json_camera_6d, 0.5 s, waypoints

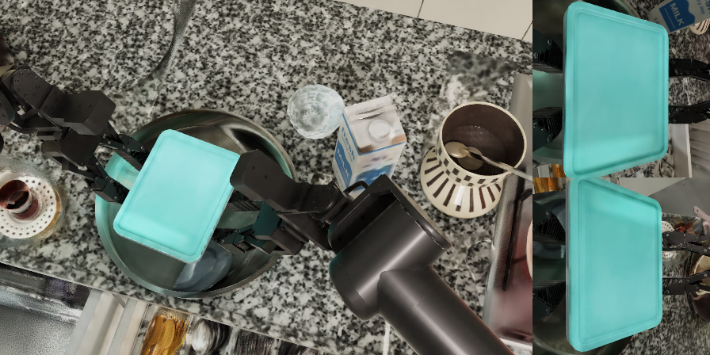R -59 62 991, -64 5 77, 38 -84 38, 40. L -190 10 1010, 57 53 63, -37 85 -37, 39. Camera 1062, 0 -40 -91
{"right": {"position": [-0.059, 0.062, 0.991], "rotation": [-0.667, -0.535, -0.519, 0.382, -0.843, 0.378], "gripper": 0.040}, "left": {"position": [-0.190, 0.010, 1.010], "rotation": [0.732, 0.026, -0.681, -0.374, 0.850, -0.370], "gripper": 0.039}}

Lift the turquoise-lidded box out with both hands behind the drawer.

{"right": {"position": [-0.050, 0.064, 0.987], "rotation": [-0.661, -0.538, -0.524, 0.387, -0.842, 0.376], "gripper": 0.040}, "left": {"position": [-0.175, 0.013, 1.006], "rotation": [0.724, 0.028, -0.689, -0.385, 0.845, -0.370], "gripper": 0.040}}
